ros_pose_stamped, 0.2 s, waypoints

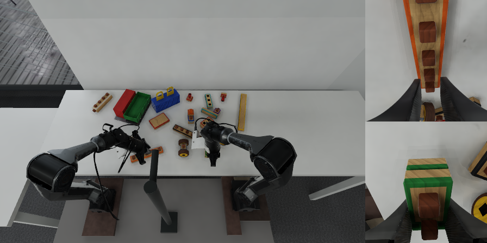R 185 -190 60, 2 -21 -98, 100 -7 4, 31. L 206 121 56, 18 -45 -88, 94 34 2, 19. Camera -175 -37 889, 54 0 -84, 0 -100 0
right_pose: {position: {x: 0.1851, y: -0.1901, z: 0.0605}, orientation: {x: 0.729, y: 0.676, z: -0.065, w: 0.086}}
right_gripper: {position: 0.0309}
left_pose: {position: {x: 0.2065, y: 0.1213, z: 0.0560}, orientation: {x: 0.559, y: 0.791, z: -0.135, w: 0.207}}
left_gripper: {position: 0.0185}

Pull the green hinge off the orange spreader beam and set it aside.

right_pose: {position: {x: 0.1831, y: -0.2017, z: 0.0387}, orientation: {x: 0.708, y: 0.693, z: -0.090, w: 0.098}}
right_gripper: {position: 0.0000}
left_pose: {position: {x: 0.2067, y: 0.1215, z: 0.0560}, orientation: {x: 0.559, y: 0.791, z: -0.135, w: 0.207}}
left_gripper: {position: 0.0180}
